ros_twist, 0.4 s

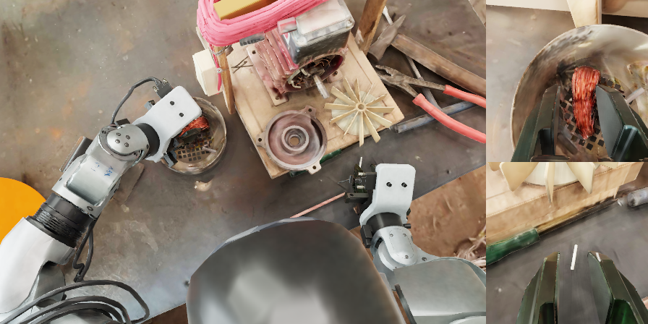R 153 -200 32, 78 -24 -58, -34 -94 -6, 20. L 316 47 35, 27 -60 -76, -94 -32 -8, 28. Camera 114 22 670, 18 -6 -98, -31 -95 0

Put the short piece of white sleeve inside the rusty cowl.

right_twist: {linear: {x: 0.006, y: 0.000, z: -0.016}, angular: {x: 0.00, y: 0.00, z: 0.00}}
right_gripper: {position: 0.020}
left_twist: {linear: {x: 0.000, y: 0.000, z: 0.000}, angular: {x: 0.00, y: 0.00, z: 0.00}}
left_gripper: {position: 0.028}
